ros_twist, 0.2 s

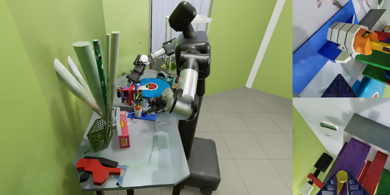R 451 -47 126, 34 72 -61, -86 -2 -50, 15. L 249 122 85, 62 -33 -71, 62 -33 71, 0. Camera 58 1124 886, 17 -81 -57, -98 -20 0

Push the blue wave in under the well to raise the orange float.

right_twist: {linear: {x: 0.000, y: 0.000, z: 0.000}, angular: {x: 0.00, y: 0.00, z: 0.00}}
right_gripper: {position: 0.000}
left_twist: {linear: {x: 0.013, y: -0.006, z: 0.023}, angular: {x: 0.02, y: -0.14, z: -0.16}}
left_gripper: {position: 0.000}
